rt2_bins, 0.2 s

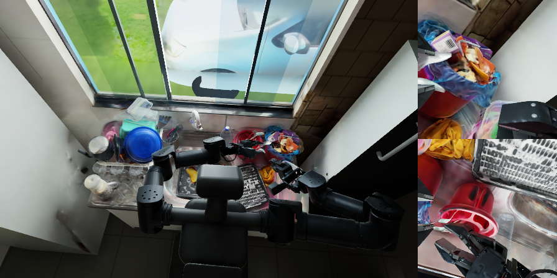R 359 -297 313, 72 41 -56, 40 42 82, 29. L 465 -236 289, 31 -88 -36, -75 0 -66, 36. Camera -182 21 1385, 53 2 -85, 7 -100 1

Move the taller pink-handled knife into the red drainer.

0 128 128 128 128 128 128 183 122 147 138 128 128 128 170
